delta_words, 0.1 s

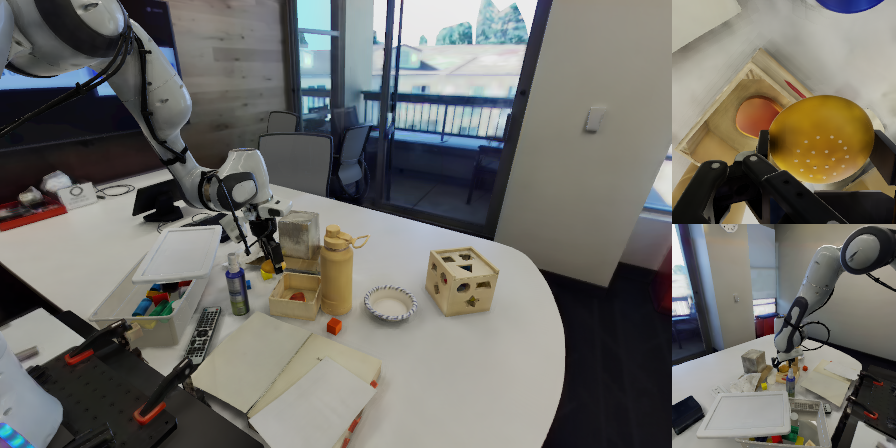R -184 525 802, 13 99 -1, -50 7 86, 74. Camera 643, 0 44 90, 100 1 0

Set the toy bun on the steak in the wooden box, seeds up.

R right 53 down 30 near 19 cw 2 tipright 1 close 23
